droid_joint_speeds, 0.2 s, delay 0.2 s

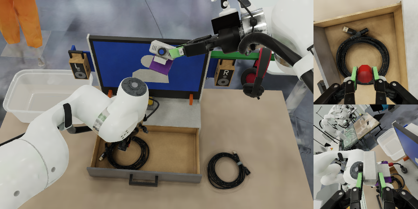R joints -30 0 39 -92 67 100 -51, 555 -87 495, 1 92 -38, 81 -24 -54, 29. L joints -61 16 26 -107 2 118 -113, 499 73 93, 3 17 -99, 98 -21 -1, 28. Camera 24 -54 1009, 58 2 -82, 3 -100 0

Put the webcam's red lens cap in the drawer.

[0.13, 0.31, 0.06, 0.45, -0.35, 0.11, -0.26, 1.00, 0.04, 0.14, -0.03, -0.10, -0.06, 0.24, 0.02, 1.00]
